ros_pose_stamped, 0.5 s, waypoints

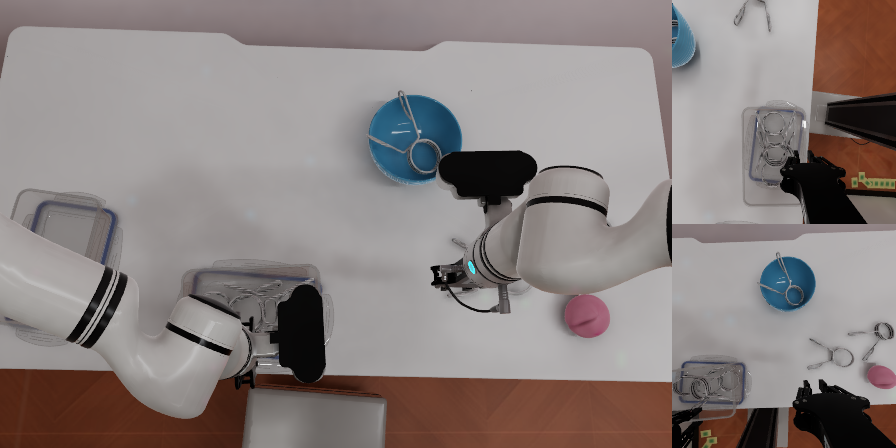R 269 -188 134, 0 0 -100, 2 -100 0, 22. L 173 88 71, 0 0 -100, -100 -7 0, 22. Camera 160 -8 846, 25 -2 -97, 2 -100 3
right_pose: {position: {x: 0.2689, y: -0.1877, z: 0.1337}, orientation: {x: -1.000, y: -0.011, z: 0.000, w: 0.001}}
right_gripper: {position: 0.0222}
left_pose: {position: {x: 0.1733, y: 0.0877, z: 0.0715}, orientation: {x: 0.732, y: -0.682, z: 0.002, w: 0.000}}
left_gripper: {position: 0.0219}

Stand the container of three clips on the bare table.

right_pose: {position: {x: 0.2688, y: -0.1876, z: 0.1339}, orientation: {x: -1.000, y: -0.012, z: 0.001, w: 0.001}}
right_gripper: {position: 0.0233}
left_pose: {position: {x: 0.1741, y: 0.0877, z: 0.0685}, orientation: {x: 0.732, y: -0.681, z: 0.001, w: 0.000}}
left_gripper: {position: 0.0000}
